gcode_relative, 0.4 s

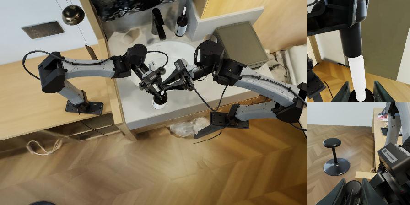R 21 -19 368, -47 86 -17, 88 48 -1, 19. L 15 -10 290, -71 -70 -8, -70 71 1, 26. Camera -237 13 980, 30 1 -95, 8 -100 2

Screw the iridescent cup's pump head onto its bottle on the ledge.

T1 G91 G1 X-0.4 Y0.6 Z-12.9 A-0.1 B0.1 C0.1 S16.9
T2 G91 G1 X0.2 Y0.0 Z-0.4 A0.1 B0.1 C0.1 S0.0
